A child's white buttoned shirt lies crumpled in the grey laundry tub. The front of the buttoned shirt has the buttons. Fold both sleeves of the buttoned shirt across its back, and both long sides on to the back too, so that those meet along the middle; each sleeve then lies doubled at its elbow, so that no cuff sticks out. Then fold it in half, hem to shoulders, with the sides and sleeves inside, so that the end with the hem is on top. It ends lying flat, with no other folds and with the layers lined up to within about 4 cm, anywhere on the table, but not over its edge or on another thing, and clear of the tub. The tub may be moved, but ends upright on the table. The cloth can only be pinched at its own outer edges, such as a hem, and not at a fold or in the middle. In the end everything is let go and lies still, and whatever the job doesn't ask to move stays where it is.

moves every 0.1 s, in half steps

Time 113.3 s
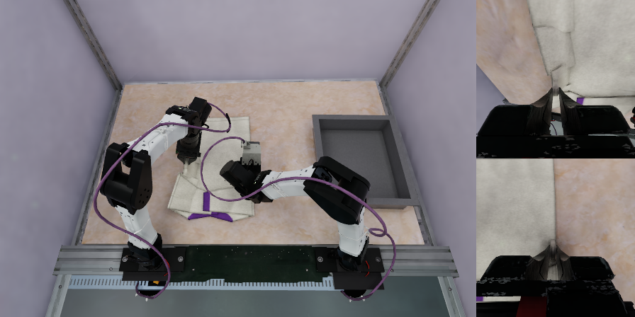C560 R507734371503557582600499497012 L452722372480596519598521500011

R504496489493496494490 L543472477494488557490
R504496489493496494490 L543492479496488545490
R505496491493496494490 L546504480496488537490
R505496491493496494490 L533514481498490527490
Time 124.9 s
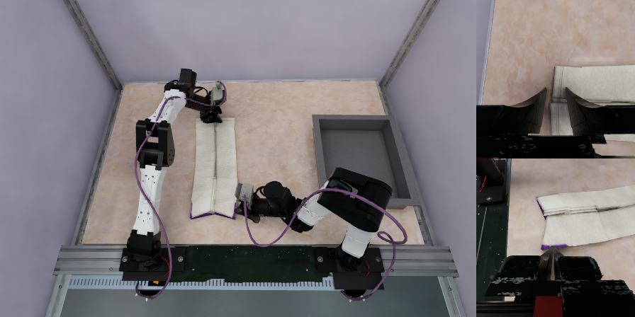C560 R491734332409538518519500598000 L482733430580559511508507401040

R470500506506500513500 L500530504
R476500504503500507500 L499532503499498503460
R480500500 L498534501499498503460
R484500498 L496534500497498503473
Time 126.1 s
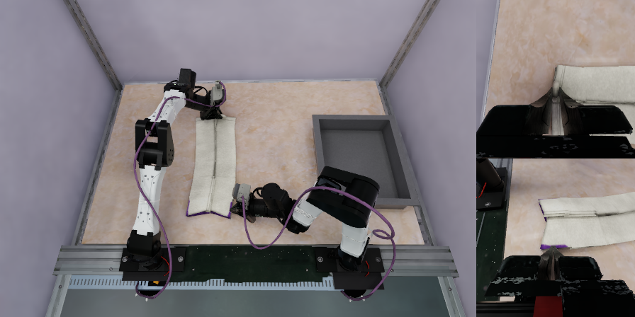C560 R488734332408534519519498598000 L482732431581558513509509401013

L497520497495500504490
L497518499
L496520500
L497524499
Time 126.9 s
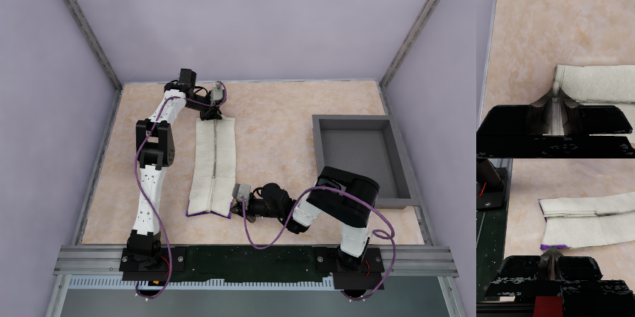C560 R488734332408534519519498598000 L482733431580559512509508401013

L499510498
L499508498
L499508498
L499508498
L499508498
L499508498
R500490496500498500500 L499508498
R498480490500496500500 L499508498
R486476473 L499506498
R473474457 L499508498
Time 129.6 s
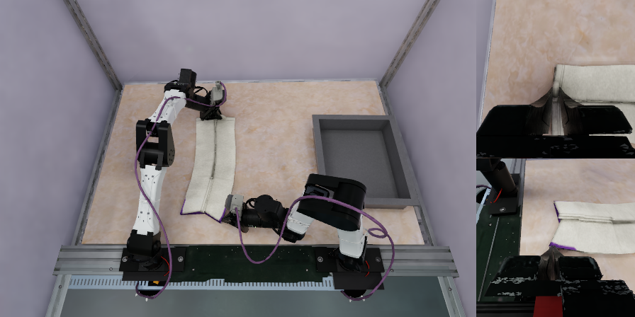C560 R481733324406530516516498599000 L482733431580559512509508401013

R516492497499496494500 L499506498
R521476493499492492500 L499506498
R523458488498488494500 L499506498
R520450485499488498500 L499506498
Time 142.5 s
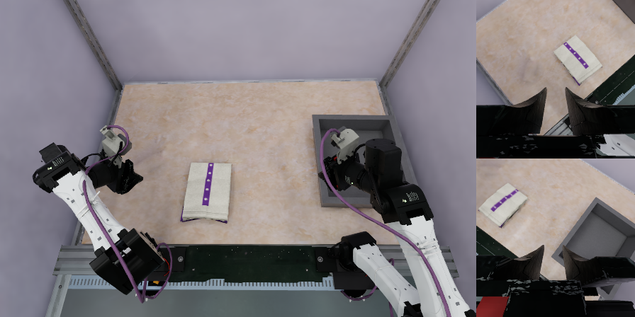C560 R558682344454557568582498557040 L427685344553559560578494437040

R500508496
R501508497
R501508497
R501508497
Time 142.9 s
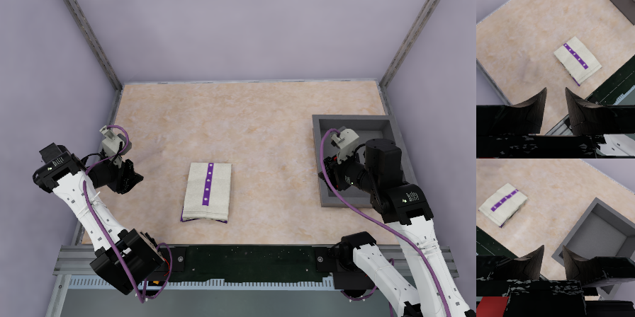C560 R558682344454557568582498557040 L427685344554559561578494437040

R501508497
R501508497
R500508496
R499506498
R501504497
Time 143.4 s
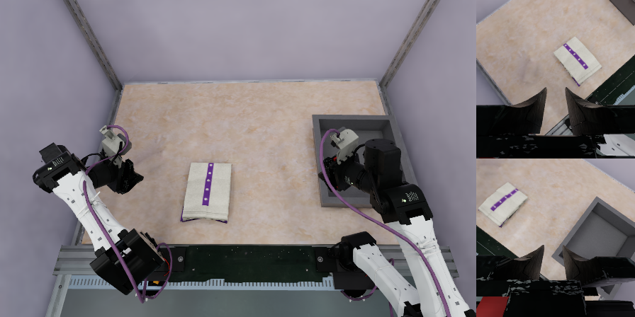C560 R558683344454558568582498557040 L427685344554558561578494437040

hold
hold
hold
hold
hold
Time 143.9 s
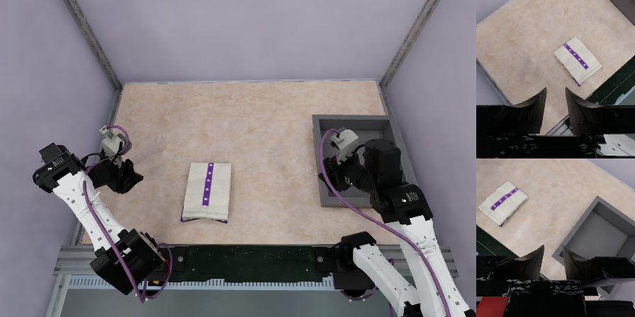C560 R558683344454558567582498557040 L427685344554558561578494437040

hold
hold
hold
hold
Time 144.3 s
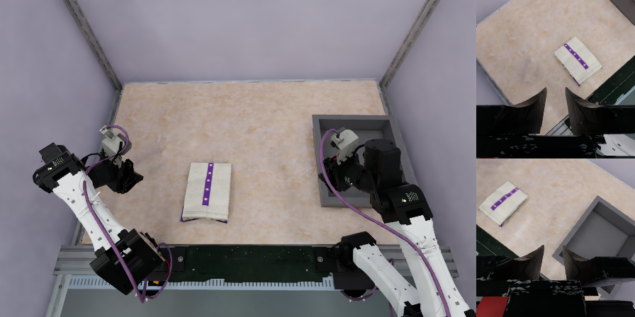C560 R558683343454558567582498557040 L427685344554558561578494437040

hold
hold
hold
hold
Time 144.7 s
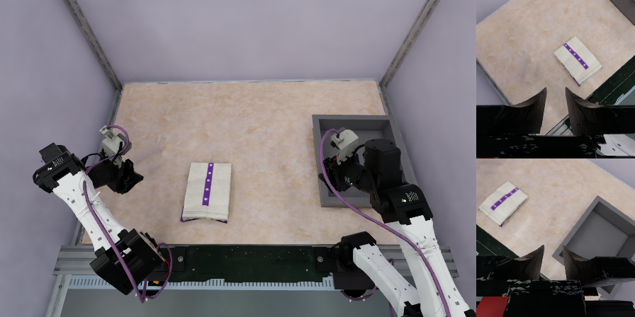C560 R558683343454558567582498557040 L427685344554558561578494437040

done
